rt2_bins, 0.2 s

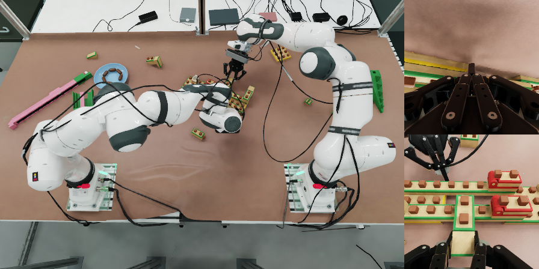R 538 -157 48, -57 34 -75, 49 87 2, 32. L 379 -129 22, 66 1 -75, 1 100 2, 0. Camera -268 -27 1087, 42 2 -91, 0 -100 -2

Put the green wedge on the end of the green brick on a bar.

0 128 128 128 127 129 127 254 128 128 128 128 128 128 255
